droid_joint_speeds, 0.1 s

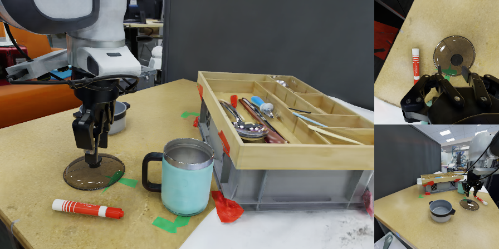R joints -14 18 20 -146 -6 160 53, 436 69 68, -4 6 -100, 69 72 1, 50. Camera 276 -358 344, 61 67 -43, 76 -64 8

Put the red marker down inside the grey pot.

[-0.34, -0.12, -0.05, -0.13, 0.28, -0.13, -0.54, 0.43]
